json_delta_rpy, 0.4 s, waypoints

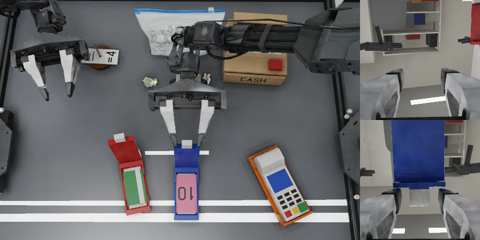R -1 -24 137, -98 0 -18, -1 -100 2, 38. L 104 244 131, -97 -19 -16, 20 -98 -1, 39. Camera -158 -16 826, 28 1 -96, 0 -100 -1

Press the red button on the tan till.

{"right": {"position": {"x": 31.9, "y": -1.8, "z": 19.7}, "rotation": {"roll": 5.2, "pitch": -2.1, "yaw": 1.7}, "grip": 0.61}, "left": {"position": {"x": 0.0, "y": 0.0, "z": 0.3}, "grip": 0.62}}
